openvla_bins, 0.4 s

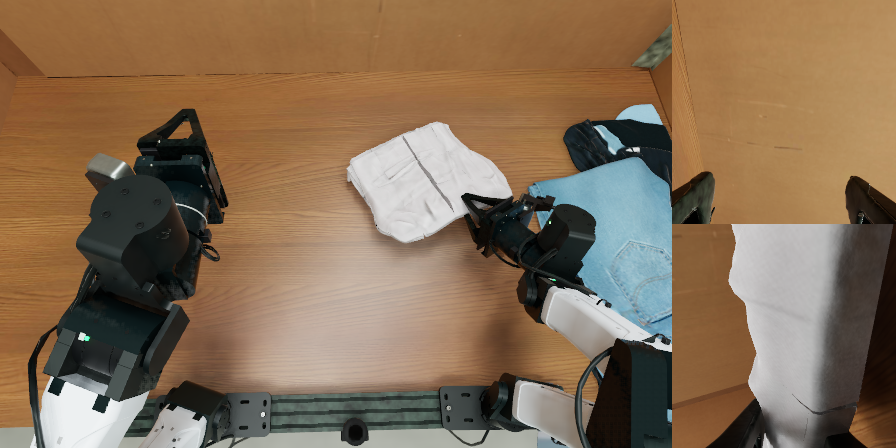R 241 -38 736, -53 -60 60, 11 66 75, 19. L -165 -100 472, -4 -83 55, 0 -56 -83, 59. Camera 801, 0 -35 -94

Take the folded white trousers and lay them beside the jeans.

135 155 137 116 133 125 0 128 128 128 128 128 128 174
